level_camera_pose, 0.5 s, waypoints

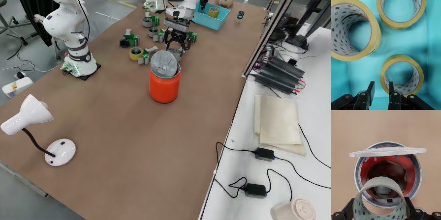R 85 597 804, -17 93 -34, -90 -1 44, 81. L 400 767 1743, 0 100 0, -59 0 -81, 29. Camera 863, 5 81 58, 100 -6 0
R521649451483593466410499544081 L600692686500600500441500419029

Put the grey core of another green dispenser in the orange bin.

R516655441484593466410500543058 L600705686500600500441500419028
